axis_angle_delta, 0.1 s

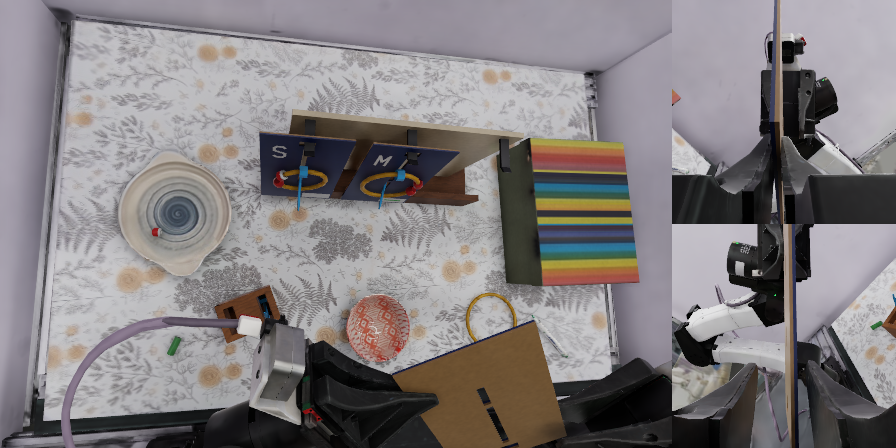R 155 -91 352, 32 93 18, 65 -7 -76, 29. L 201 74 369, 39 -84 38, -64 6 77, 4. Camera 315 218 702, 12 -19 -97, -1 -98 19

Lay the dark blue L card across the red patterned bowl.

right position: 0.5 -2.5 0.6; rotation: -0.56 0.82 0.09 0.1; gripper: 3.0
left position: -0.2 0.1 0.3; rotation: -0.55 -0.83 -0.12 1.4; gripper: 0.0
